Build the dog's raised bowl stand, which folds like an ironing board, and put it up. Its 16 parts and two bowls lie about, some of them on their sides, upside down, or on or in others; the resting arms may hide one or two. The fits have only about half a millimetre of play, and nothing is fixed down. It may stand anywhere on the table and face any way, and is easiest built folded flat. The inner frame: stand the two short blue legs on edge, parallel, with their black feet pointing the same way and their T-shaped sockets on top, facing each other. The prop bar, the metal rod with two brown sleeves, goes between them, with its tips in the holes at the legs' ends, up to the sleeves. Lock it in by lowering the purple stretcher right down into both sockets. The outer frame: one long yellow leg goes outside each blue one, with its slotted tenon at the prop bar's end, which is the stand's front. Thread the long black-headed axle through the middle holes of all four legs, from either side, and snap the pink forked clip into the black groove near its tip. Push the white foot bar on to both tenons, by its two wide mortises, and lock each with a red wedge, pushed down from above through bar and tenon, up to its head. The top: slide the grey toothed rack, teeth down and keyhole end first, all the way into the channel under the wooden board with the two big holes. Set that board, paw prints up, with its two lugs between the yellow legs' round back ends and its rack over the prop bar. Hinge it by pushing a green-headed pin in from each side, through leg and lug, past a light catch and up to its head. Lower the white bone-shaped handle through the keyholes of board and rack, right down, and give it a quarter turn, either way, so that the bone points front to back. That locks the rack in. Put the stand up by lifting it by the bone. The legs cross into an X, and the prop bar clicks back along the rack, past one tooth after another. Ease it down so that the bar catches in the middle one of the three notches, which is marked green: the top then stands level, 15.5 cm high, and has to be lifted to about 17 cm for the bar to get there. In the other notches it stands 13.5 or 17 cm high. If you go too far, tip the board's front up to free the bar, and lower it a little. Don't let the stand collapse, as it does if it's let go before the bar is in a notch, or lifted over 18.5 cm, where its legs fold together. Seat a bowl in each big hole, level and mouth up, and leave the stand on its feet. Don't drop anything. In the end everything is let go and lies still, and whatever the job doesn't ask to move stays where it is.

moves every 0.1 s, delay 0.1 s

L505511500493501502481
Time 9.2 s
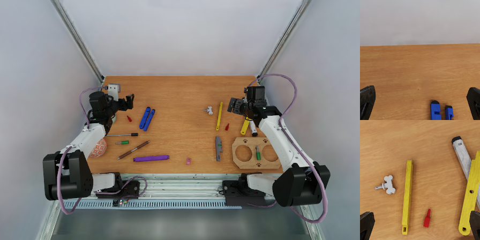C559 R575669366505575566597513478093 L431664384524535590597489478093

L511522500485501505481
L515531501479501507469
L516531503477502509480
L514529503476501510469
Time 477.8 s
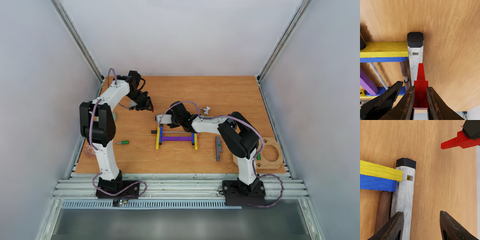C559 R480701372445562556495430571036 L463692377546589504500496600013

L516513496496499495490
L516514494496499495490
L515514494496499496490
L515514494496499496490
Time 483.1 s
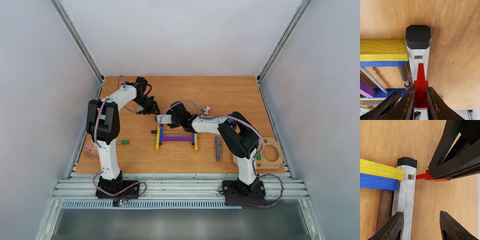C559 R481701372446562556494430572036 L470702375551586499503499600013

L500502499
hold
hold
hold
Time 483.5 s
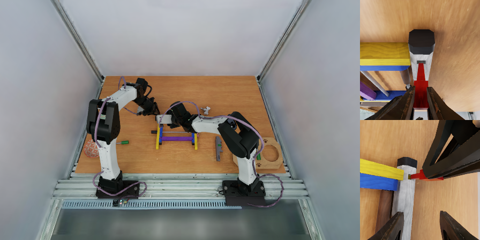C559 R481701372446562556494430572036 L470703375551586499503499600013

hold
L500501500
L500502500
L500504500
L500505500
L500506500
L500506500
L500506500
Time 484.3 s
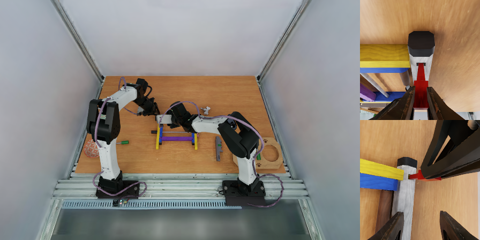C559 R481701372446562556494430572036 L470704375551586499503499600013

L500506500
L500507501
L500508501
L500509501
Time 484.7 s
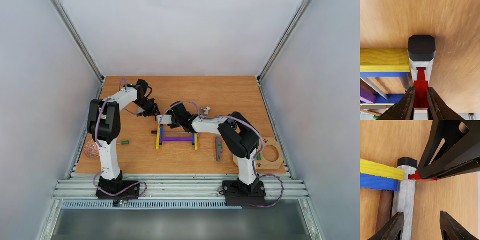C559 R481701372446562556494430572036 L470706375551586499503499600013

L500509500
L500509500
L500509501
L501508501
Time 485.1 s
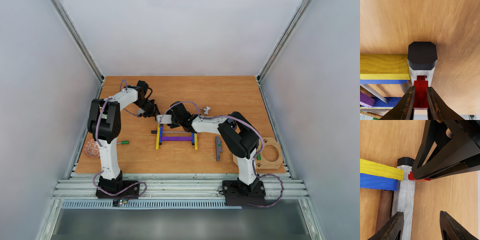C559 R481701372446562556494430572036 L470708375551586499503500600013

L500509501
L500506501
L500504501
L500504500
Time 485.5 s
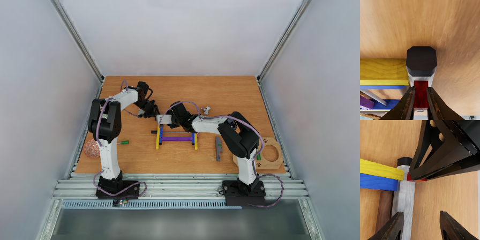C559 R481701372446562556494430572036 L470709375551586499503499600013

L500504500
L500504500
L500504500
L500504501
L500504500
L500504500499500501514
L500504500500500501506
L500504501500500501505
hold
L500497499
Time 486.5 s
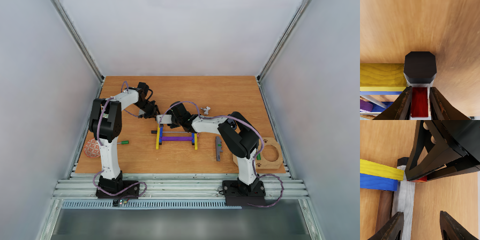C559 R481701372446562556494430572036 L470711376551586499503500600019

L499497499
L499497499
R512500499497508502500 L499492500
R524500499494515504500 L499487500
R534499497492522506506 L499482501
R536489500492527509506 L499477501
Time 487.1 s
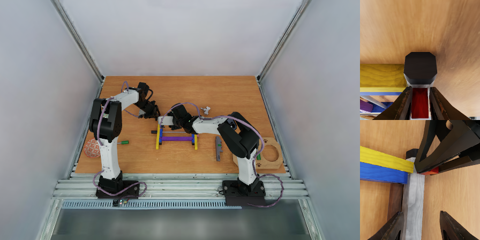C559 R484705370449566556497434575037 L471711375551586499503500600019

R535480501494529512507 L500472501
R535481501493530512500 L500469502
R538487499492530511500 L500461504
R539491499491530511500 L500453505503499499500
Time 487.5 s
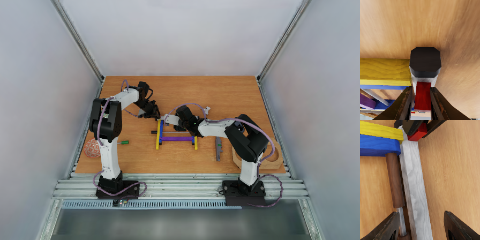C559 R496703369460567563524441577044 L470709374550586496503503600019

R538493498491528510500 L500441505504499499500
R535494498492526509500 L499433503504499499500
R530493498493523508500 L499432501504499499500
R532494497492524508500 L498447499503500499500
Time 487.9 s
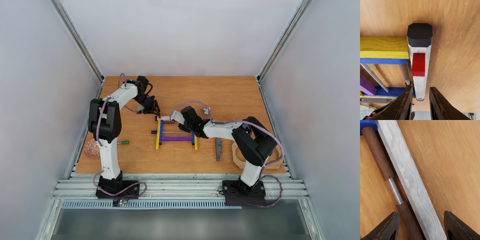C559 R505703368469569565543449574044 L471699376550586497503502600019

R535495496491526508500 L498464496
R540495495491528508500 L497477495
R542496494491529508500 L498481497
R543497492490530508500 L499481500504500499500
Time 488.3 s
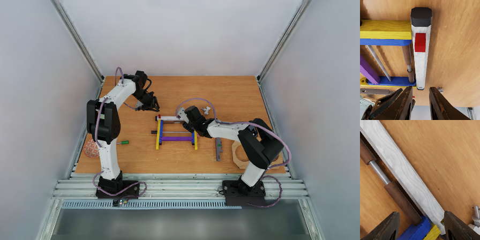C559 R515702367480573565565460565044 L471692375550586496503503600019

R543498492490530508500 L499481501504500499500
R542498491490530508500 L499481502505500499500
R543499490489530507500 L499483503504500499500
R543500490489530507500 L500489503503500499500
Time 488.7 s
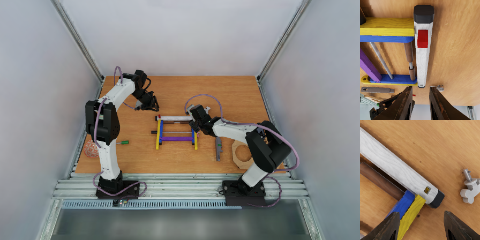C559 R525702366490577563581470551044 L471689375550586497503502600019

R543500490489529507500 L500497502
R543498490490529507500 L500503500
R541497490490529507500 L500505499
R540496489490529508500 L500505499
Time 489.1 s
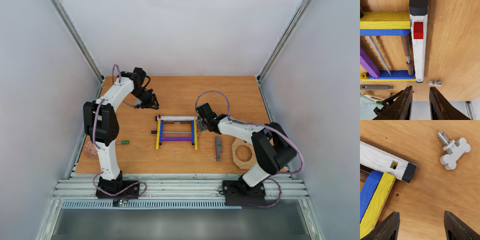C559 R539703363502584555594481527044 L471686376551586500503499600019

R538496489490528508500 L500505499
R537495490490528508500 L500504499
R534493491491527509500 L500504499
R533491492491527509500 L500504499
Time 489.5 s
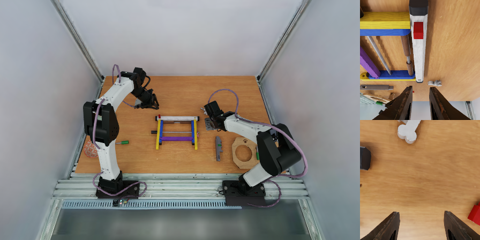C559 R550705361509589545599487505044 L471686376551586500503499600019

R532489493492527510500 L500504499
R529488494492526509500 L500504499
R525489494493523508500 L500504499
R520489494494519507500 L500504499
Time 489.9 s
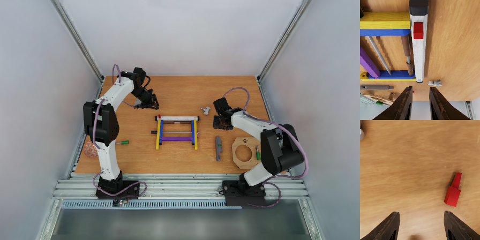C559 R562704359513593533597494477044 L471686376551586500503499600019

R511491495496513505500 L500504499
R509491496496511504500 L500504499
R507491498497509504500 L500503500
R509490499498509504500 L500502500
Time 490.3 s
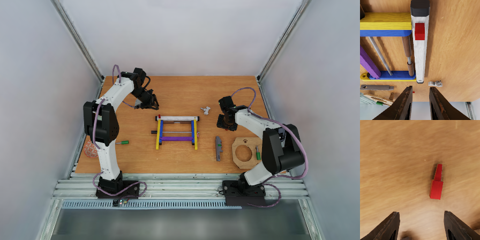C559 R565704357513595528594497467044 L471687375551586499503500600019

R510492499497509503500
R508492498497508503500
R507491499497508502500
R507492499498508502500
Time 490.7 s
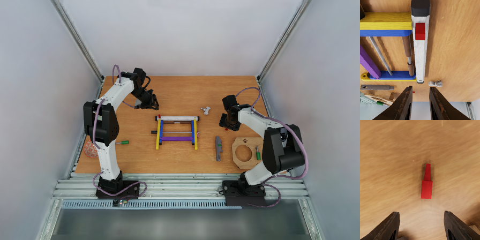C559 R569704356513596525592498460044 L471687375551586499503500600019

R505493500498506502500
R502494500498504501500
R500494500499503501500
R499494501
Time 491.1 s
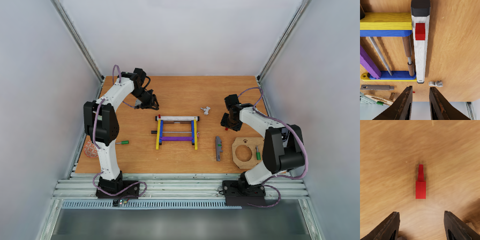C559 R570704356512596523590499456044 L471687375551586499503500600019

R499494501
R499494501
R500494501
R500497500
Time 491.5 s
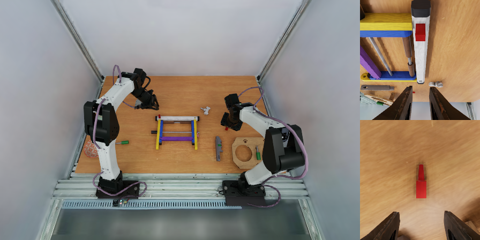C559 R570703356512597523589500455044 L471687375551586498503500600019

hold
hold
hold
hold
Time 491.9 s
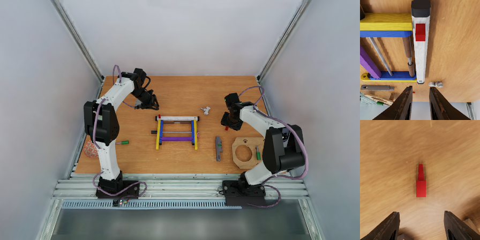C559 R570702356512597522589499454044 L471687375551586498503500600019

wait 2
R501512503500499500500
R502521506
R502524506
R503529505
R504528503499498499500
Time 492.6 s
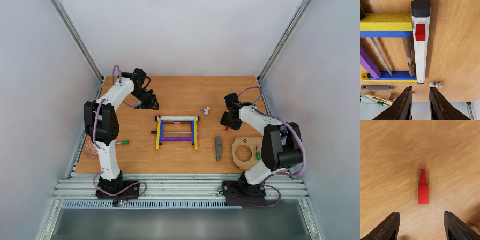C559 R570705358512597523588500453044 L471687375551586498503500600019

R504526503
R503523502
R503520500
R503518499
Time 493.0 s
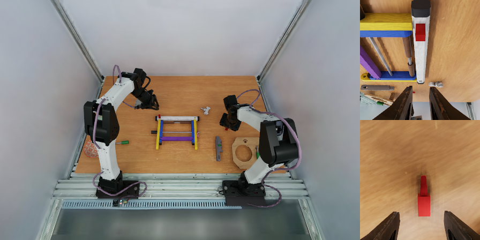C559 R571710359512597522588500453044 L471687375551586498503500600019

R503519499
R503520498
R503520498
R503517497
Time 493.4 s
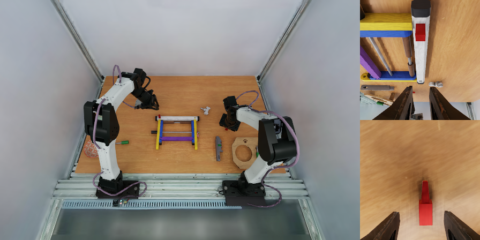C559 R571713360512597523588500453044 L471687375551586498503500600019

R503514497
R503512496
R503511495
R503511494498497499500
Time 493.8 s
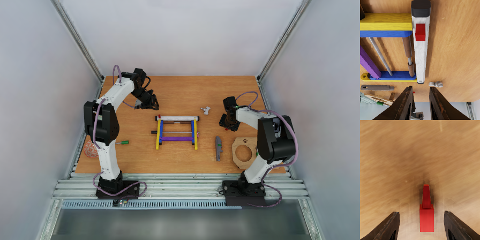C559 R571714361512596524588500453044 L471687375551586498503500600019

R502511493498497499500
R502510494
R501506497
hold
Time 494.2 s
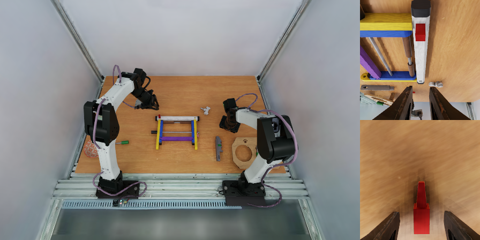C559 R572717359513597522589498455044 L471687375551586498503500600019

hold
hold
R500499501501501500460
R500500501501501500460
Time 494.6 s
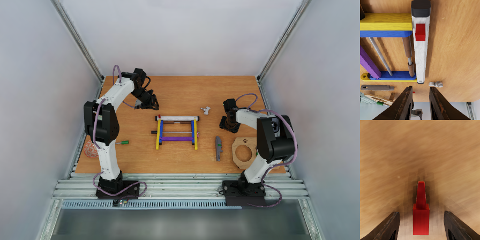C559 R572717359512597522590499456029 L471687375551586498503500600019

R500500500500501500472
R500500500500501500488
R500500499500501500488
R500500499500501500488
R500489499
R500477499
R492473510500503500490
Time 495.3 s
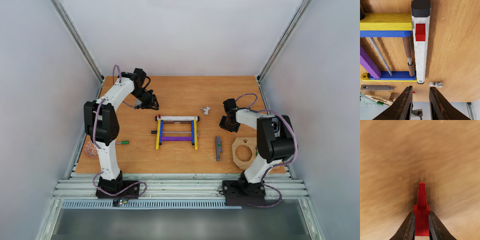C559 R572717359512597522590499456013 L471687375551586498503500600019

R484469521500505501490
R480469529502506501490
R480485525500505500490
R484502513497505499490
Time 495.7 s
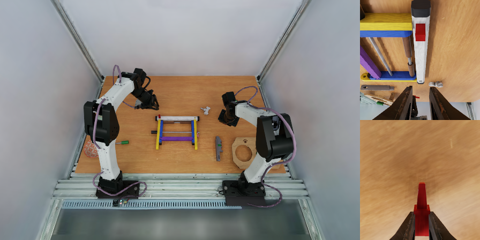C559 R568709367511596524588502453013 L471687375551586498503500600019

R488508509496504499490
R491504510498504499490
R493500510501503499490
R495498508502502499490
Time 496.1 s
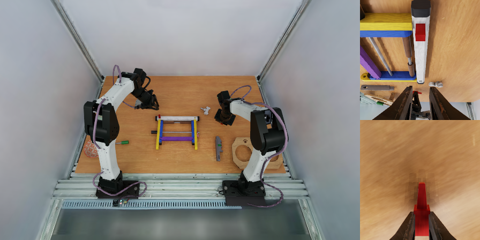C559 R566714368512597519587499450013 L471687375551586498503500600019

R495499506
R496500506
R496502506503500498490
R496503506
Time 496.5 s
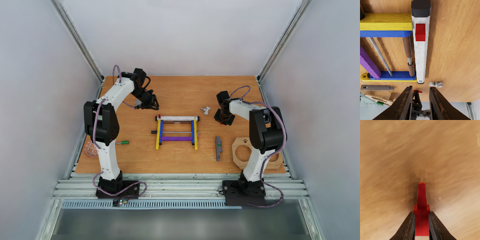C559 R565715369512597519586499449013 L471687375551586498503500600019

R496504504
R497504502
R497503500
R498500501
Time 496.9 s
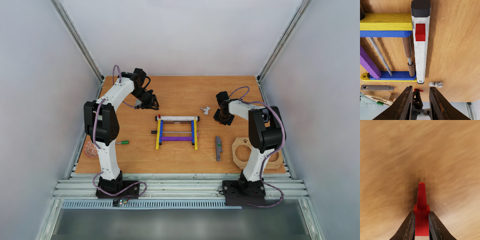C559 R565717370512597521586500449013 L471687375551586498503500600019

R498500500
R498500500
R498500499
R498500499
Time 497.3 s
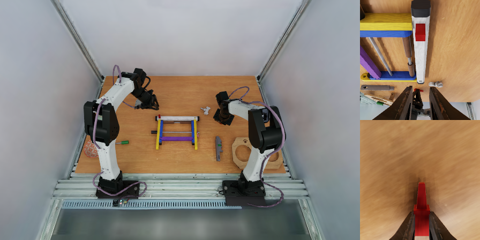C559 R565717370513597521586500449014 L471687375551586498503500600019

hold
hold
hold
hold
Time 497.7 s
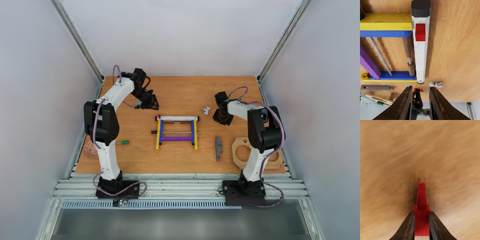C559 R564717370514597521586499449014 L471687375551586498503500600019

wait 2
R500500500499500501533
R500500500499500501533
R500500500499500500529
hold
